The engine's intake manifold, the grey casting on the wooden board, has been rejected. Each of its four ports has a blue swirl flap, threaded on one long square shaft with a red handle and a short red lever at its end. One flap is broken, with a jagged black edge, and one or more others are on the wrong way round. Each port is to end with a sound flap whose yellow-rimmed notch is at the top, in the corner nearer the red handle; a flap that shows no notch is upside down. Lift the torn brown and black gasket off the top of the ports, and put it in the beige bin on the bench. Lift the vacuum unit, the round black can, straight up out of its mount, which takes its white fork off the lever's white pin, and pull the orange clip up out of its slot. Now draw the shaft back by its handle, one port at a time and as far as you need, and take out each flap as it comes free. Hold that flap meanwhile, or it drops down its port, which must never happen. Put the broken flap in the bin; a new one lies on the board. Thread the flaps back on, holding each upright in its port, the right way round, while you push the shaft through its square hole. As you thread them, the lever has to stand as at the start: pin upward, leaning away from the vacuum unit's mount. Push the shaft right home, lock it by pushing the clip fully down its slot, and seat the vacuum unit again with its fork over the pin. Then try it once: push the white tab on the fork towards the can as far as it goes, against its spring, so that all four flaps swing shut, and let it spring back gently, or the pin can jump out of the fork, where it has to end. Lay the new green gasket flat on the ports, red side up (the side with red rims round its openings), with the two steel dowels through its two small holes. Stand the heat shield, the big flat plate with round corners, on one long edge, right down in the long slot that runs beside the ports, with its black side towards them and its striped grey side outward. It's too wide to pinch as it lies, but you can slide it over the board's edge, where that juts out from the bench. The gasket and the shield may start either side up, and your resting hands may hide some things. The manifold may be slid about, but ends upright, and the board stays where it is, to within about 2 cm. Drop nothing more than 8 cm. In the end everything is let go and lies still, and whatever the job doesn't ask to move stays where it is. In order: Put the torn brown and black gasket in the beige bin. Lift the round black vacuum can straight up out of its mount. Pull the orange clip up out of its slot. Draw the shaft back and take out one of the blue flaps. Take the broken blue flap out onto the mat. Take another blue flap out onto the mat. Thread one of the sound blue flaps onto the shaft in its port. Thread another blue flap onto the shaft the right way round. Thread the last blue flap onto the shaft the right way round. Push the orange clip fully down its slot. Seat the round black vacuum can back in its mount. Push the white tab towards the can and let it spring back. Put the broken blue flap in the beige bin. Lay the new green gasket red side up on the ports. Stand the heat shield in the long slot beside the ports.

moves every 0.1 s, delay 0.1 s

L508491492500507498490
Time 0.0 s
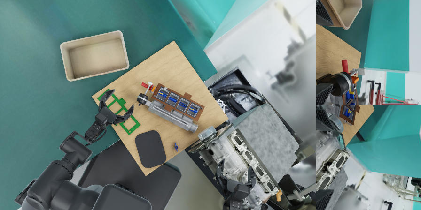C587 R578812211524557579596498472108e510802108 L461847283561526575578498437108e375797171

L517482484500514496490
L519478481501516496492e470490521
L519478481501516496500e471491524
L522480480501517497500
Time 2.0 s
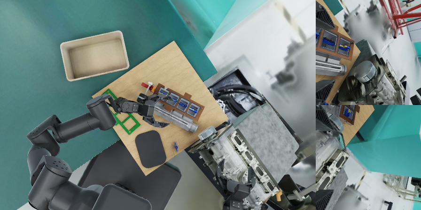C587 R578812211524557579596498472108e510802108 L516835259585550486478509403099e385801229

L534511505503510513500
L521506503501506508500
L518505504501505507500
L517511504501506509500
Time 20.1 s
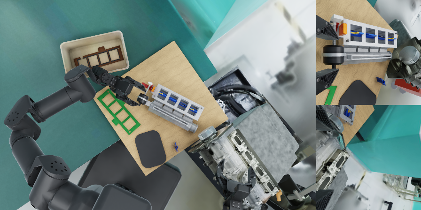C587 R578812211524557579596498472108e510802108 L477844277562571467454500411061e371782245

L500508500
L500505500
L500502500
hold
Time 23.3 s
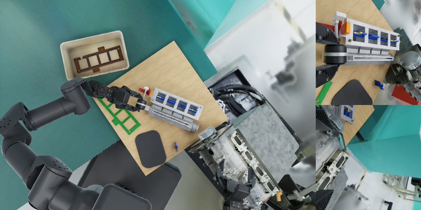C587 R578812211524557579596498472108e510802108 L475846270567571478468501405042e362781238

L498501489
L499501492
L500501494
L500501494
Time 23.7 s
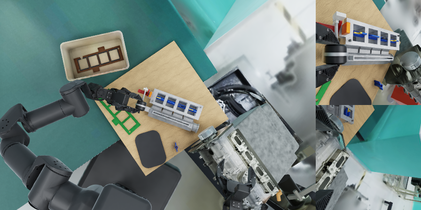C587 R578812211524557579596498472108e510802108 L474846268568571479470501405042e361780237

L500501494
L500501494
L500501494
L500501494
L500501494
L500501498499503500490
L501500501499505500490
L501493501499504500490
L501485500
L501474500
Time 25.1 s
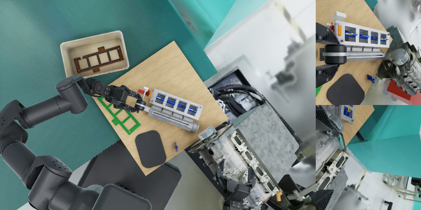C587 R578812211524557579596498472108e510802108 L475832269568568473467497406042e360777240

L492477524488492491490
L492481526486490491490
L493480525486490491490
L494482525486489492490
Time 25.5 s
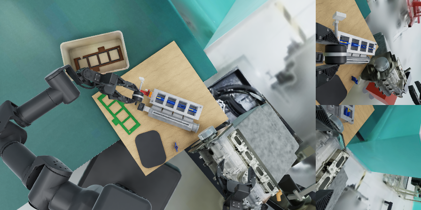C587 R578812211524557579596498472108e510802108 L472822278579554470476483404042e360776239

L495484524486489494490
L496487521486488495490
L497486522487487496490
L498489521487487497490
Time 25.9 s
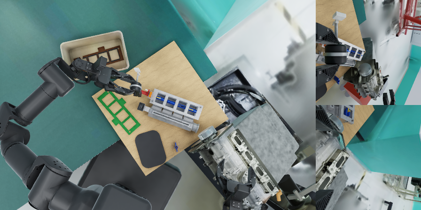C587 R578812211524557579596498472108e510802108 L471816287588541474489465407042e361779239

L498490519486487498490
L500490519486487499490
L500491519487486500490
L501493518488486501490
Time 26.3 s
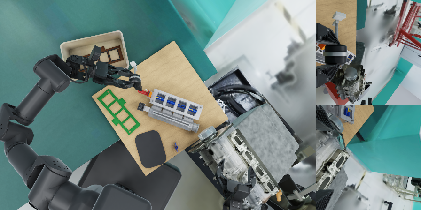C587 R578812211524557579596498472108e510802108 L470812294592535484506446416042e363781239

L501494517488487502490
L503495516488486503490
L503496515488486504490e520516501
L504498513488487504490
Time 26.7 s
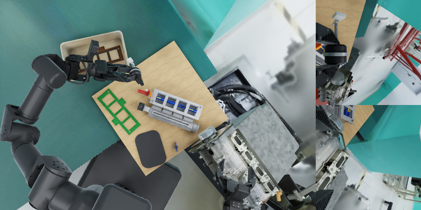C587 R578812211524557579596498472108e510802108 L471812300592538496525432431042e368785239

L505498514489486504490
L506499513489486505490
L506500512489487505490e510502505
L507501513489487505490e496494505
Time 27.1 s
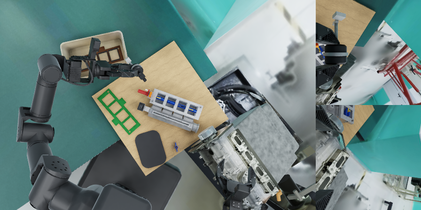C587 R578812211524557579596498472108e510802108 L473812304589546507542425450042e378792239

L503510511488486508490
L507511507488487507490
L508510507488488507490
L509510506488488507490
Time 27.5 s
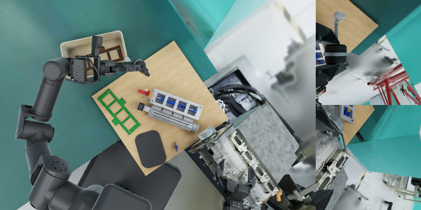C587 R578812211524557579596498472108e510802108 L475815309581556515558423473042e379792241

L509510506488488507490
L511511504488488507490
L512511504488488507490
L514512503488489507490
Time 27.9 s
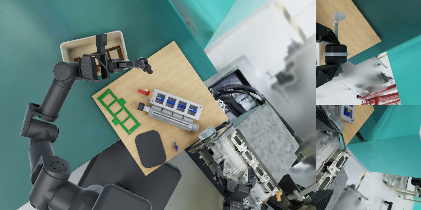C587 R578812211524557579596498472108e510802108 L478820312571568518569428499042e384793241

L514513503488489507490
L515514503487488506490
L515516502487488506490e517501507
L516518502487488506490e516498509
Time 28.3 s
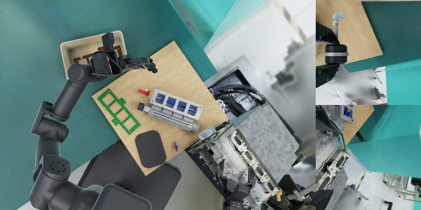C587 R578812211524557579596498472108e510802108 L483826314561578516574437524042e392796242

L514520502487489506490
L516521501486489505490
L516521501486488505490
L518521501486488505490e522495510
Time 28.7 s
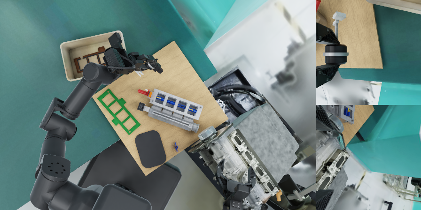C587 R578812211524557579596498472108e510802108 L488835315551585510573451548042e401795245

L518522500486488504490e521492512
L517525501487488504490
L519527499486488503490
L520528498485489501490
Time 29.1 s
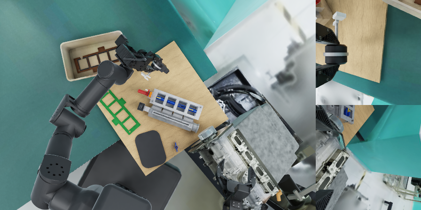C587 R578812211524557579596498472108e510802108 L495845315545589501564467569042e411793249

L520528499486489500490e524486512
L511517500492493501490e509488511
L505516501496496502490
L505519502495495501490
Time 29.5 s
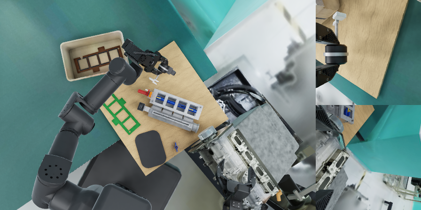C587 R578812211524557579596498472108e510802108 L502854314545589492555479581042e420790252

L507521498494495501490
L506510499497498500490
L503508500
L501510500e500494506
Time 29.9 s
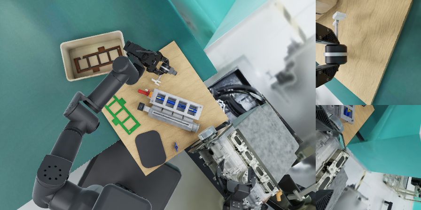C587 R578812211524557579596498472108e510802108 L503861314545589490551484585042e424787253

L501511498e500494506
L497510501
L498508501499499501490
L500507500
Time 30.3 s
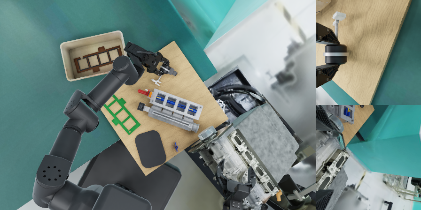C587 R578812211524557579596498472108e510802108 L504865314545589490551484585042e425786254

L502506500
L501507499
L501504499
hold
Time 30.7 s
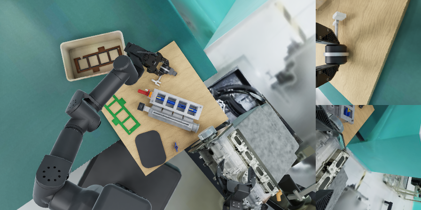C587 R578812211524557579596498472108e510802108 L504867314545589489550485585042e427785255

hold
hold
hold
L501501499500501500517
L500501499500500500517
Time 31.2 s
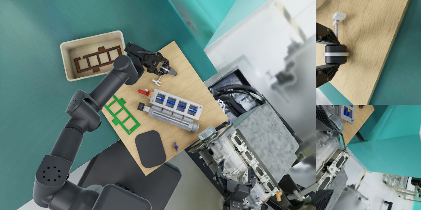C587 R578812211524557579596498472108e510802108 L504867314545588489550485585043e427785255

L500500500500500500514
L499500500500500500506
L498501500
hold
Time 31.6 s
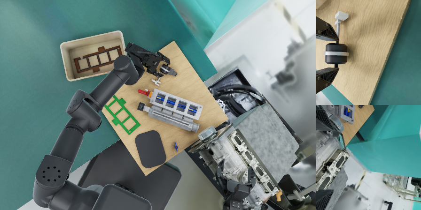C587 R578812211524557579596498472108e510802108 L504867314545588489551484585057e427785255

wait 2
L490484502
L482466503501500501500
L486461498507504504492
L495466488510508507492
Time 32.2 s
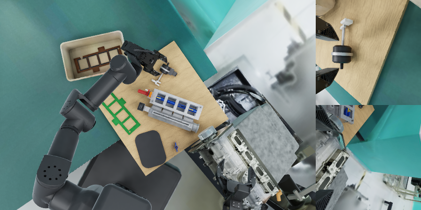C587 R578812211524557579596498472108e510802108 L500859315543590491551484584057e420787254

L502471479512510508484
L502474480513510509484e482499502
L501480479512512509484e483494506
L498483482513514509484
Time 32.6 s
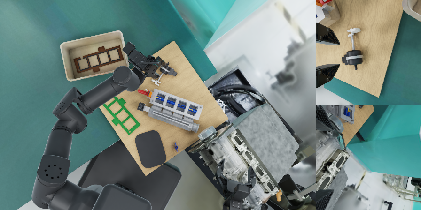C587 R578812211524557579596498472108e510802108 L499847308532595501564478574040e413789253

L497486484513514508487
L497488484511513508492
L496490484511514508500e488488511
L497490485512515507500e487484513
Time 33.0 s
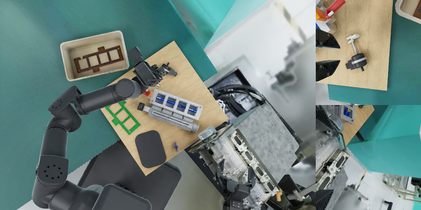C587 R578812211524557579596498472108e510802108 L498842301522597512579475556025e408787255

L494492489512514507500
L495494487511514507500
L494496487511515507500
L494496487512516507500e489486510
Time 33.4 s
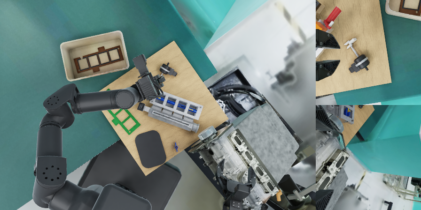C587 R578812211524557579596498472108e510802108 L495840296516596525591476535025e403783259

L493497487511515507500e489483511
L493496489512515507500
L493498488512515506500
L492500487511515506500
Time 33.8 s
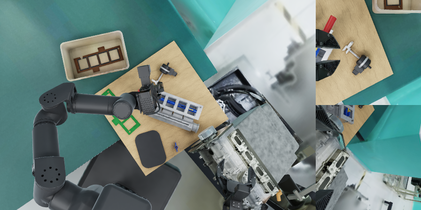C587 R578812211524557579596498472108e510802108 L493838291514592537598481511025e399778261

L492501487511515506500e490489505
L492501488511515506500e491488506
L493501490510514505500
L494501491508512504500
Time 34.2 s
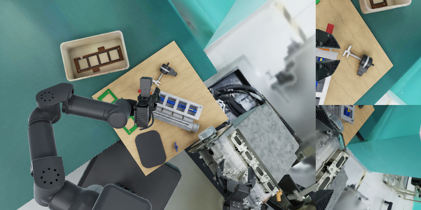C587 R578812211524557579596498472108e510802108 L490839286516586548599489488025e395776262

L495501493507510503500
L497500496504506502500
L497501496504505502500
L497499496505506502500e498492504
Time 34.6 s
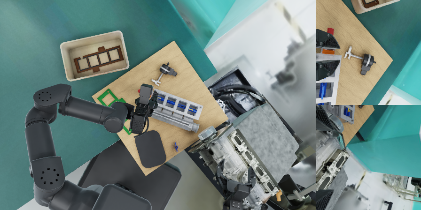C587 R578812211524557579596498472108e510802108 L488839284518582553597494475025e392774262

L495501494505508503500e497491505
L496499496506508503500
L498500498504504502500
hold
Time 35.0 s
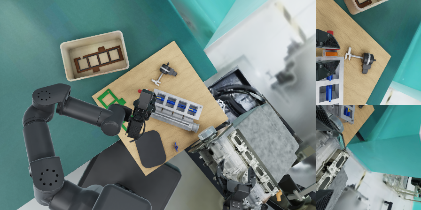C587 R578812211524557579596498472108e510802108 L486840282521579557594500466025e391772263

hold
hold
L500506501
L500512501
L500515499
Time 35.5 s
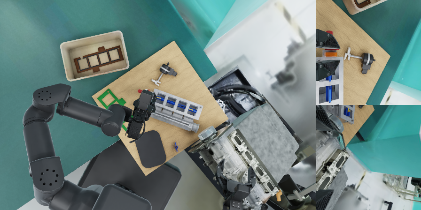C587 R578812211524557579596498472108e510802108 L487841282521579558594500466025e391773263

L500510498
L500508499
L500508500
L499509499
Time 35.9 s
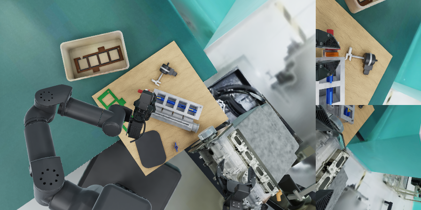C587 R578812211524557579596498472108e510802108 L487844282521579558594500466025e392774262

L500509499
L500509499
L500508499e501498502
L500505499e501497502
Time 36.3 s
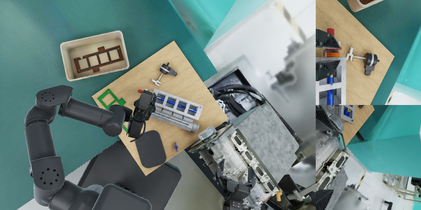C587 R578812211524557579596498472108e510802108 L486848282521579558594500466025e392775262

hold
hold
hold
L501499500500501500492
L500500500500501500492
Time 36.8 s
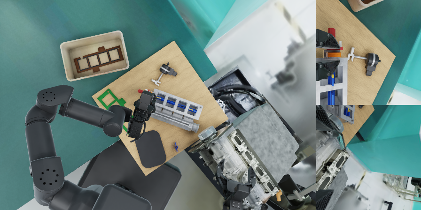C587 R578812211524557579596498472108e510802108 L486848282521579558594500466024e393774262

L500500500500500500486
L499500500500500500487
L499500500500500500489
L499500500500500500492
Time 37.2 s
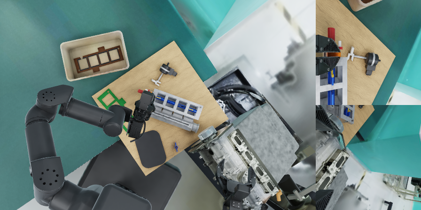C587 R578812211524557579596498472108e510802108 L487848282521579558594500465010e393774263

L499500500500500500495
L499500500500500500495
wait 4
L500486500
L500471500
L503469498500507500491
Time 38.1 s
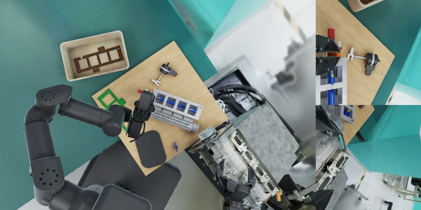C587 R578812211524557579596498472108e510802108 L486845282521579557594500466010e392773263

L505476495500514499491
L504484494501517499491
L504490493501519500491
L504494492500519501491
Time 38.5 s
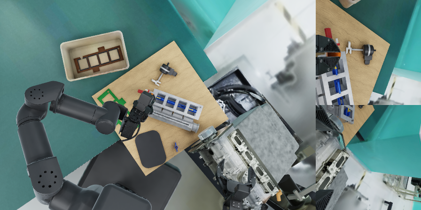C587 R578812211524557579596498472108e510802108 L488837278533579552585499447010e386766265

L504493493500519500491
L504493493501518500491
L502495494501518500491
L504496492501519500491
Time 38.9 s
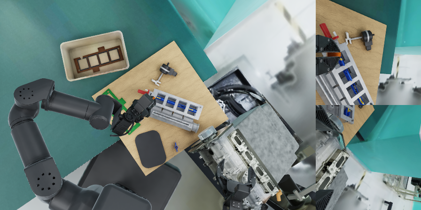C587 R578812211524557579596498472108e510802108 L490835274546579540567499426010e381759266

L503497494501518500491
L504497493501519500491
L502498494501518501491
L502499495501518501491
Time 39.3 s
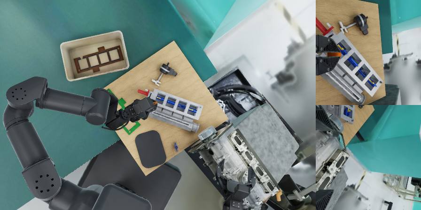C587 R578812211524557579596498472108e510802108 L492835269556579526543499410010e379755266

L503499495501518500491e498497500
L503500495501518500491e498499500
L504501493500518500491
L503503493500518500491
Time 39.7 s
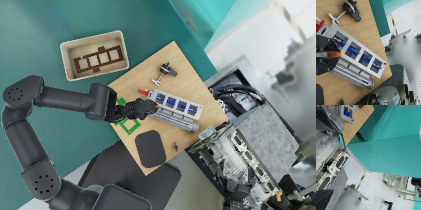C587 R578812211524557579596498472108e510802108 L493835265561579509516499401010e378753266

L504502494501518500491
L504503493501518501491
L504504492500518500491
L504505493500518500491
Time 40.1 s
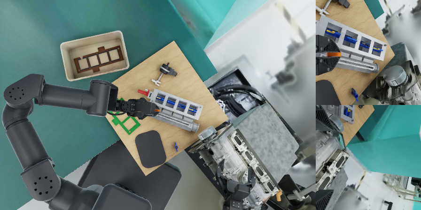C587 R578812211524557579596498472108e510802108 L495836261561579492489499401010e380752267

L504507493501519500491
L504509496501512500491
L502511499500504500491
L501510499
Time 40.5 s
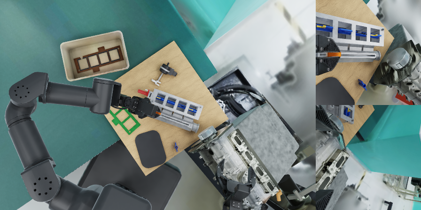C587 R578812211524557579596498472108e510802108 L496839259559579480468500405010e383752269

L500510498500502501491
L501509499
L501508499e502508499
L500508499499501500491e500508498
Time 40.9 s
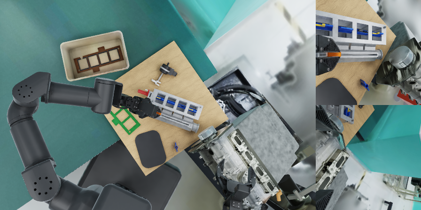C587 R578812211524557579596498472108e510802108 L496842259558579479466500406010e384753269

L500507499499501500491
L502503501
L502501499
hold
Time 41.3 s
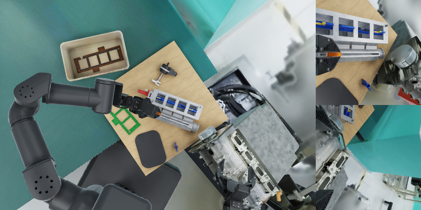C587 R578812211524557579596498472108e510802108 L496844258557579478465499406010e384755268

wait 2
L501503500
L501506500
L500508500
L500509499
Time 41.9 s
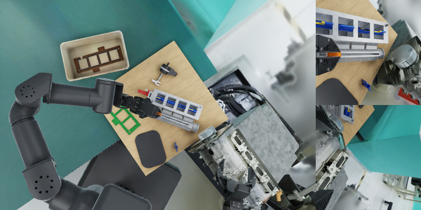C587 R578812211524557579596498472108e510802108 L496846258558579478465499406010e385756268

L500508499
L500508499
L500508500
L500509500
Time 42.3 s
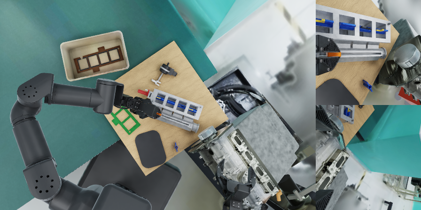C587 R578812211524557579596498472108e510802108 L496848258558579478465499406010e385757268

L500506500
L500503500
hold
hold
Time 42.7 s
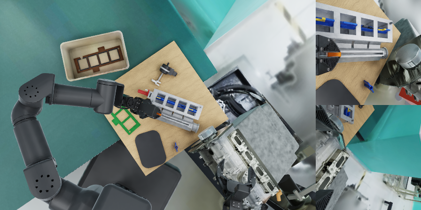C587 R578812211524557579596498472108e511802107 L496850258557579478465499406010e386758268

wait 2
R492503510498492499460 L500500500500500500514
R484506519496485498460 L500500500500500500513
R480508524496481498460 L500500500500500500511
R479509525496481498460
